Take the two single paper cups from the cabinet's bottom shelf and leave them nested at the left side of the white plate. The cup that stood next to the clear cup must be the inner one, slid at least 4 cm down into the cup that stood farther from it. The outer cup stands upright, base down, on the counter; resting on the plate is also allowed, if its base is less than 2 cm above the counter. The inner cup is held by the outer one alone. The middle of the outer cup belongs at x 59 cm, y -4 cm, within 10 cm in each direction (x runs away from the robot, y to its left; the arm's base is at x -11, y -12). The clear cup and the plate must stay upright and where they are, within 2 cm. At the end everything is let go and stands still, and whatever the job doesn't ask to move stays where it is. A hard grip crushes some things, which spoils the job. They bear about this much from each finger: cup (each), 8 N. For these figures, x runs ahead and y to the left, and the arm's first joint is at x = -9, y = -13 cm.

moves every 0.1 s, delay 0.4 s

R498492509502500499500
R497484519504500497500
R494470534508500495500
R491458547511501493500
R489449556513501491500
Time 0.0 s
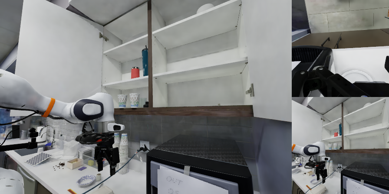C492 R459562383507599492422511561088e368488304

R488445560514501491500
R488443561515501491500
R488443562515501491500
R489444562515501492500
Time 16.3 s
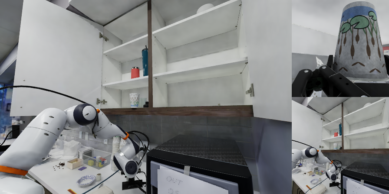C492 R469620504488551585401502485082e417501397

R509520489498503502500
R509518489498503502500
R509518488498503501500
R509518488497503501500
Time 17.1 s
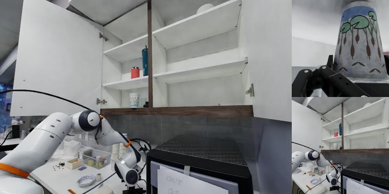C492 R470631505488551585401502485082e419509403

R509510487498503502500
R509509487497503502500
R509508487497503501500
R508508486497503501500
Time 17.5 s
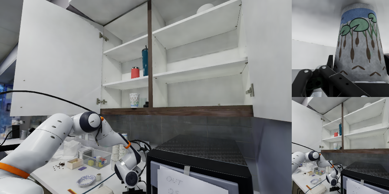C492 R470634505488552585401502485082e419510404

R507508487497503501500
R504506489497502501500
R500504492
R497501495
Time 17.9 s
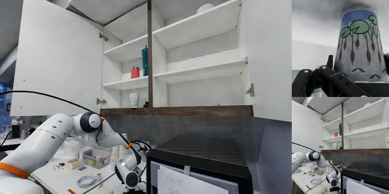C492 R470634505488551585401502485082e420511404

R496499497
R497498498
R498497498
R498496498
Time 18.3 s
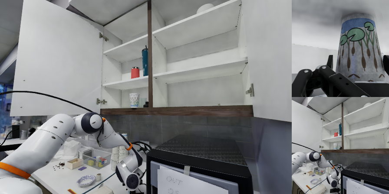C492 R473637502490552585401500488082e422511404

R498497499
R499497499
hold
hold
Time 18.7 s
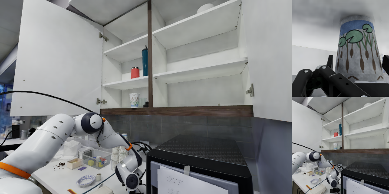C492 R472637502490553584401500488082e421511403

hold
hold
hold
R500501501500500500507
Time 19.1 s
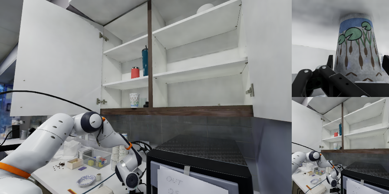C492 R472636502490553584401501487082e421510403

R500501501500500500507
R500501501500500500505
hold
hold
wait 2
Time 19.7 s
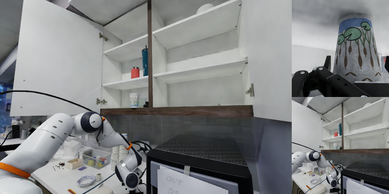C492 R472636502489553584401501487089e421510403

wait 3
R502499490
R503496480
R503489469
R502479463
R499458470
R496441479503498500500
R494424488504498501500
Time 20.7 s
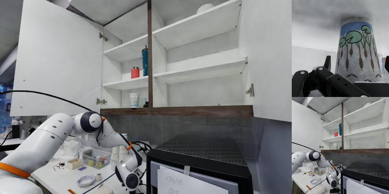C492 R473637499490555583401501488089e421509402

R493416492503499501500
R494413494
R494413494
R494414495
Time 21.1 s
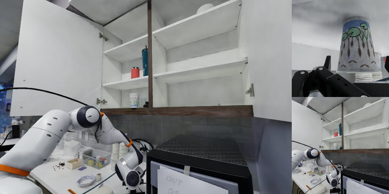C492 R475629492490555583401501488089e420502396

R495416495
R496418495
R497419495
R496420494
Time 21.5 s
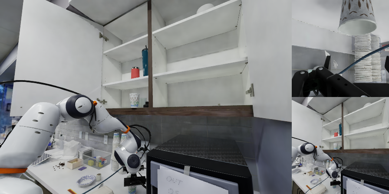C492 R475604492490554584401501488089e417490384

R496421493
R494421491
R493421489
R490422484501502500500
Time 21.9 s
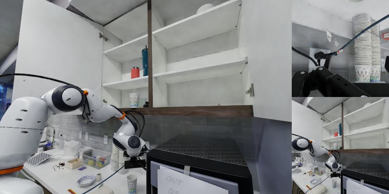C492 R476580493490554584401500488089e413482371

R487422481501504500500
R482425475501505500500
R478427470500505500500
R478428468500505500500
